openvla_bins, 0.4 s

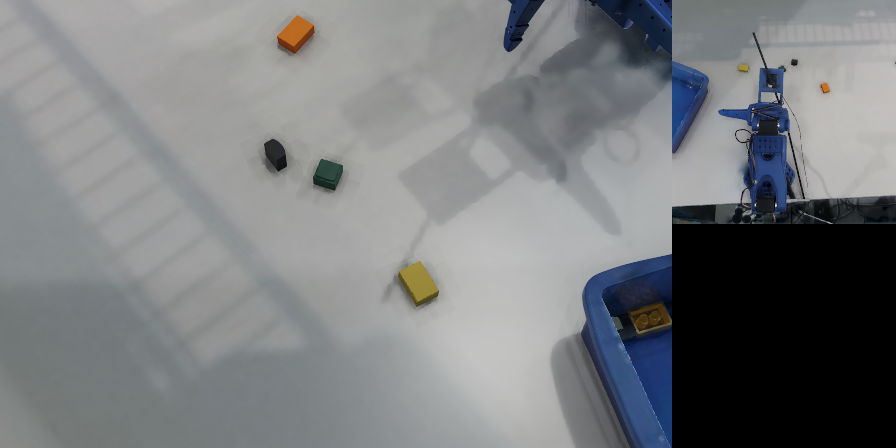R 128 -112 582, -40 65 65, -55 -74 40, 115. Camera 540, -1 -44 -90

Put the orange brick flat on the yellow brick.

98 120 132 149 132 128 139
